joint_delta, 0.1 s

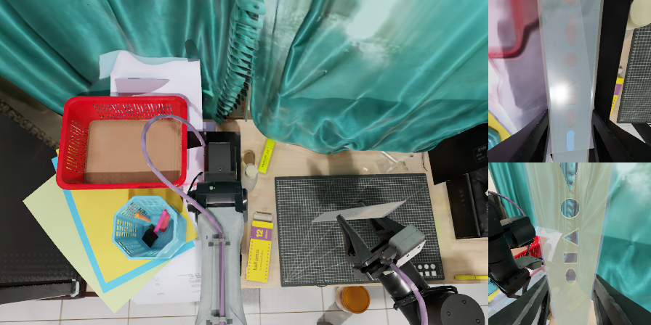R joints 30 85 35 49 -2 0, 379 8 213, 85 53 -2, 53 -85 1, 39. L joints 1 121 90 -54 0 1, 420 226 14, 9 0 -100, 0 -100 0, 39. Camera 318 216 768, 26 -5 -96, -2 -100 5

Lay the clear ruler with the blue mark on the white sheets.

R500500500500500500489 L500500500500500500541
